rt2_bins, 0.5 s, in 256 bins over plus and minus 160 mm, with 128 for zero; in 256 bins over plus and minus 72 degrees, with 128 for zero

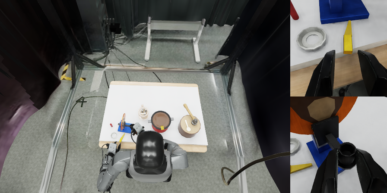R 277 131 94, 61 71 -35, 76 -65 0, 21. L 160 227 46, 85 -27 -45, -31 -95 -1, 30. Camera -124 22 1224, 50 1 -87, 2 -100 0

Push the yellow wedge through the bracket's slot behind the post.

0 128 128 128 128 128 128 255 143 122 116 128 128 126 162
